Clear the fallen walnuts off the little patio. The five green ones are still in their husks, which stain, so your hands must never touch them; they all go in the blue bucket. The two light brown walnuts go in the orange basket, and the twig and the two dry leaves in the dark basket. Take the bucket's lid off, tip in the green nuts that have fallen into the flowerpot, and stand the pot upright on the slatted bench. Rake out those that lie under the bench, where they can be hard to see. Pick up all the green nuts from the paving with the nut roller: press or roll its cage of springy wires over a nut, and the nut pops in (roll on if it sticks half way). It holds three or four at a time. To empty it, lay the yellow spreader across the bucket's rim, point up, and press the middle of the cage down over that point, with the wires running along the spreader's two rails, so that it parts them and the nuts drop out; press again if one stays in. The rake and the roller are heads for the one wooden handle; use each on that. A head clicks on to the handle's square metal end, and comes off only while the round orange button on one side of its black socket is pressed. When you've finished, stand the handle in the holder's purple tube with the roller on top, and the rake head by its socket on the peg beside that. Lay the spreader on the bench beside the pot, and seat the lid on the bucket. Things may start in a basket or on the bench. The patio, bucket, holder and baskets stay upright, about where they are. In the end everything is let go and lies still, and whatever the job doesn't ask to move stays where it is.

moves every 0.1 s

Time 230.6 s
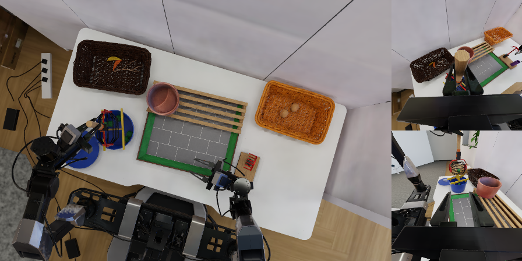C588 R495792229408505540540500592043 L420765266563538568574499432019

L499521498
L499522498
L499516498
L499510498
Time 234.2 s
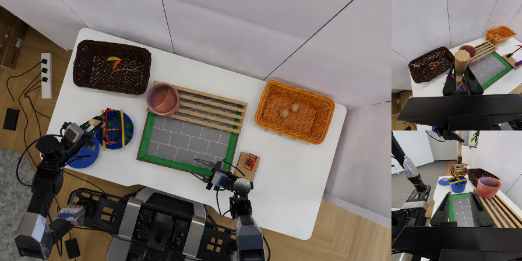C588 R495792229408505540540500592043 L420771268563537569574500433019

L500495498
L500485498
L500473499
L500466500
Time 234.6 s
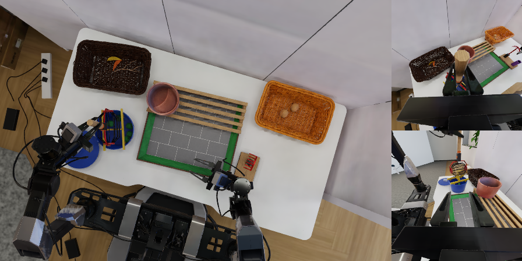C588 R495792229408505540540500592043 L420765267562540567574498433019

L500469500
L500474501
L500486501
L500494501
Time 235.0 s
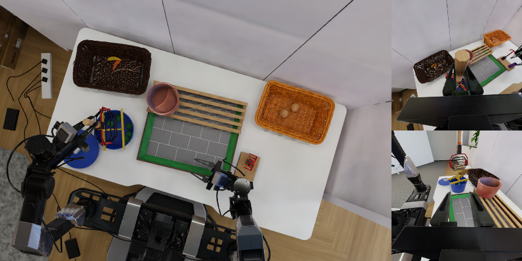C588 R495792229408505540540500592043 L420757268562539568574499433019

hold
hold
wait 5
R496501500507498497500 L510501500493502498490
R492503500514497495500 L519502500486504495490
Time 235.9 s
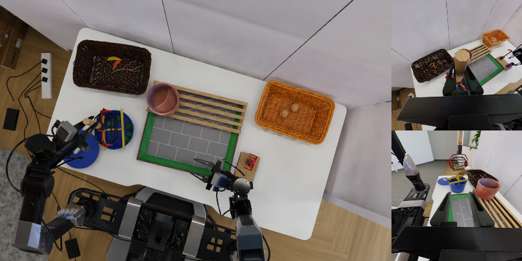C588 R494792229408505539539493592043 L422757267564542565573493432019

R486507501525495491500 L534516499478507492490
R483510501533493488500 L542530497472509491490
R480512502535492486500 L546542493468510492490
R480511502536492486500 L545544491467509493490
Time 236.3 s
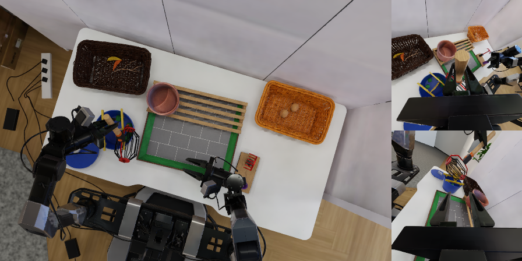C588 R488795229406505532524444579043 L437768266576553539563458434019

R479510501536492486500 L544543485466508495490
R479510501536492486500 L543542481466507497490
R479510501535492487500 L541542477465506498490
R480510502535492487500 L540542475465506499490
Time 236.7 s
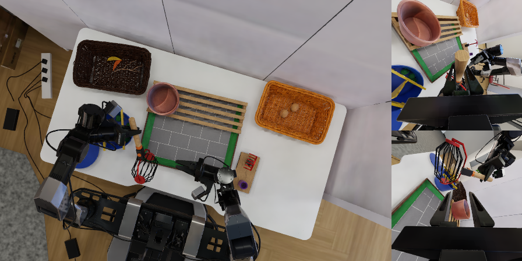C588 R480799229404509525502408540043 L453784259581559506555428457019

R482510502531493488500 L538544472464505501490
R484508502527494489500 L537546470464505503490
R489505501519496493500 L532544470467505504490
R492504501513498495500 L527541471470504505490
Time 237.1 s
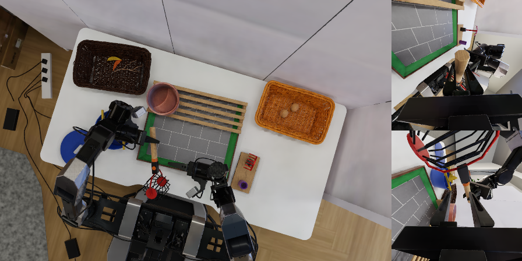C588 R474802230403514521487401505043 L466800249579556475555417490019

R496503501507499497500 L519530477478502505490
R498502500 L513521481484502504490
L506509488491501502490
L502504493496500501490
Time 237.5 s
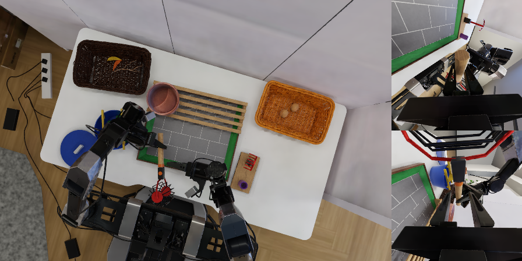C588 R474802230403514521486401502043 L470807244576553464558419504019

L500501496
L500500496
L501499496
L501499497
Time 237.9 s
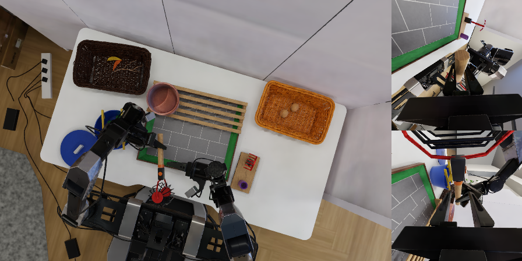C588 R474802230403515521485401501043 L470808243576553464559419504019

L501499497
hold
hold
hold
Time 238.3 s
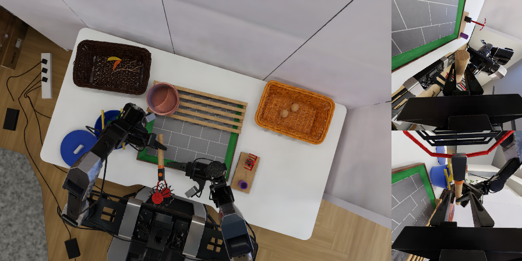C588 R474802230403515521485401501043 L470807243576553463559419505019

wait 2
R492502504
R483505508500500498500
R478506509
R478504508501499499500
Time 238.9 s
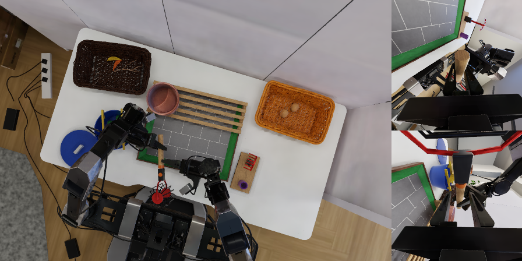C588 R468804233404517521483401501043 L470807242576553463559419505019

R481502505
R484502504
R491500502500500500460
R497500501500500500460
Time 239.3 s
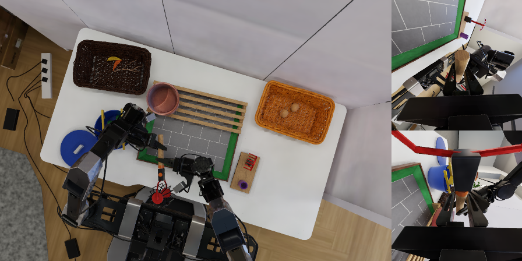C588 R463805234404517521483401500024 L470808242576553463559419505019

R500499501500500500472
R500499501499500500483
R500499501499500500483
R501499500500500500483
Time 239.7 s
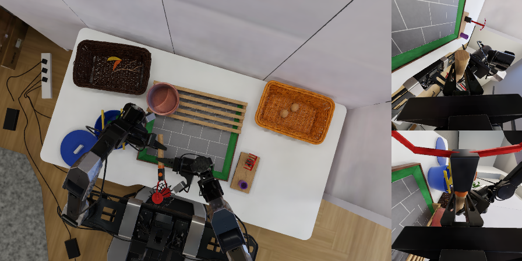C588 R463805234404517520483402500019 L470808243576553463559419505019

R501499500
R500499500
R501499501
R501499500
R500500500 L500500500500501500526
L500500500500501500526
L490493506500500500521
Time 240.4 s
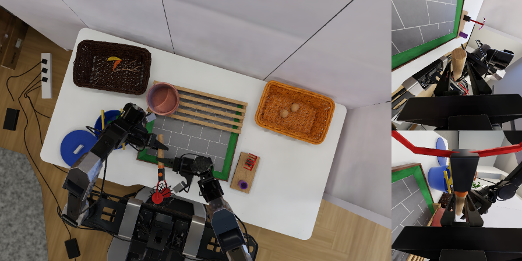C588 R463805234404517520483402501019 L470806242576553462558419504041

L479488512
L464486519508502498487
L454488523516504496487
R513499495493502503490 L450495520524506494492
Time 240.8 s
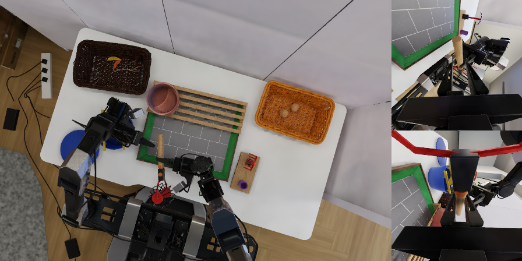C588 R463805233404517520483401502019 L457801247577554465552416486031

R526499490487505505490 L450500517531508492500
R546500483478508506490 L451501513532509491500
R558496478472511509490 L452501513531509491500
R565495476470512510490 L454504513529508492500
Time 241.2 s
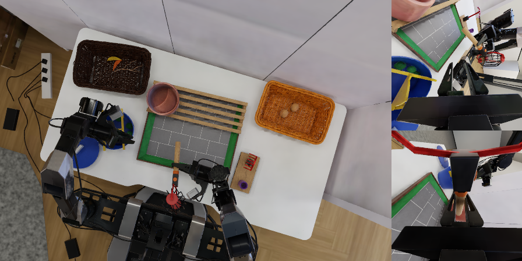C588 R480806227404515526496407537019 L439801252581555478535427441031

R565497475470512509490 L455504512528508492500
R565498476470512509490 L456507512528508492500
R565497475470513509490 L456509511527507492500
R557497479473512508490 L457515511527506493500
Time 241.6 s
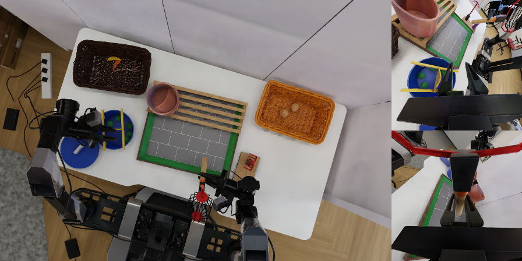C588 R504806217407516534514432572019 L424803256585552490516457411031

R549496482477510507490 L457520511527505494500
R537496487483507506490 L459527511526504494500
R531495491486507505490 L461532512524503495500
R526496492489505504490 L470528509517501496500
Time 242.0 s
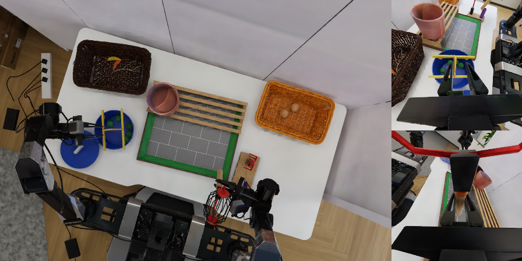C588 R518806211409518538526453585019 L410811261589546502506494400031

R523496493490504504490 L478521506511500497500
R522496494489505504490 L489511502505500499500
R521497495489505504490 L495506501
R522498494489505504490 L497503501
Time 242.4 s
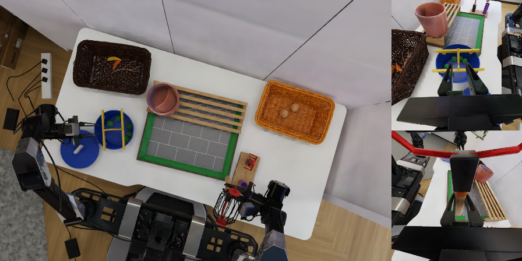C588 R525805207410520540532465588019 L406815262590544505506501400031

R524499494488504504490 L497502500
R528499493485506505490 L497502500
R532500492483507507490 L497503500
R536500490482508507490 L498502501
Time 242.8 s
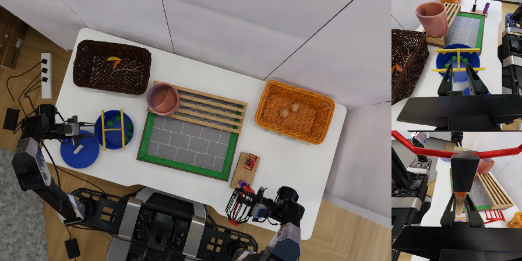C588 R536805203412523541538485591019 L406815262590543506506501400031

R539502489479508508490
R524507499487506505490
R509511509495504502490
R499508508
